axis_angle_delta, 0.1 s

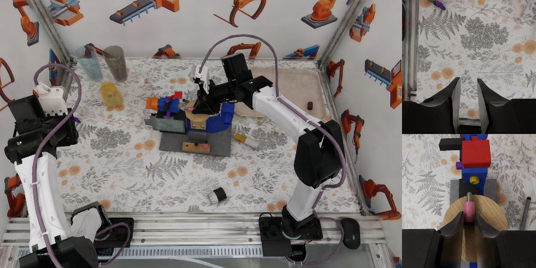R 346 6 207, 8 87 -49, 99 -11 -4, 14. L 236 374 232, 71 6 -71, 9 -100 0, 22. Camera -172 7 954, 49 -2 -87, -1 -100 2

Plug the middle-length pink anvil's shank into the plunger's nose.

right position: 0.5 0.3 0.7; rotation: 0.46 -0.86 0.22 2.1; gripper: 0.0
left rotation: 0.46 -0.87 -0.18 0.1; gripper: 2.1
